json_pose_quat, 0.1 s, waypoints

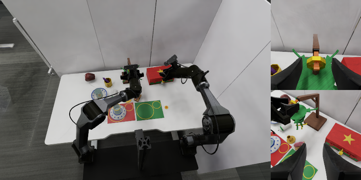R 368 -181 307, 57 53 -63, 66 -75 -3, 29. L 450 6 249, 93 5 -36, 6 -100 3, 50. Camera -181 10 975, 55 -2 -84, -7 -100 -1
{"right": {"position": [0.368, -0.181, 0.307], "rotation": [0.166, -0.847, -0.309, -0.399], "gripper": 0.029}, "left": {"position": [0.450, 0.006, 0.249], "rotation": [0.006, -0.823, -0.034, -0.567], "gripper": 0.050}}

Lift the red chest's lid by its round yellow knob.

{"right": {"position": [0.390, -0.198, 0.264], "rotation": [0.135, -0.890, -0.245, -0.361], "gripper": 0.030}, "left": {"position": [0.422, 0.010, 0.259], "rotation": [0.008, -0.824, -0.038, -0.566], "gripper": 0.051}}
